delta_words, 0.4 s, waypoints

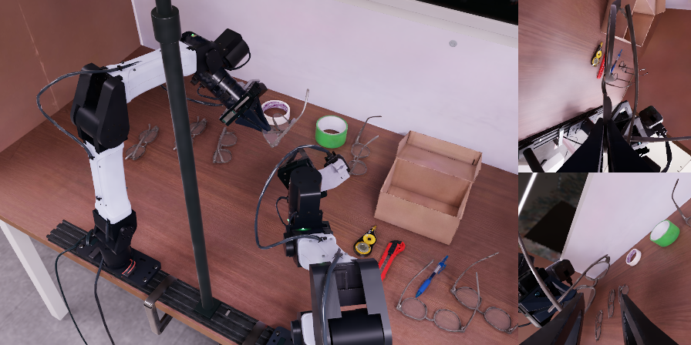R 89 770 792, 4 6 100, 50 86 -7, 34. L 12 757 873, 71 62 -33, 66 -75 0, 3. Camera 1021, 0 72 70, 100 0 0

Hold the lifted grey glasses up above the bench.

R left 9 down 11 away 4 ccw 15 tipleft 18 L left 5 up 10 near 22 tipaway 13 cw 14 tipright 10 close 3
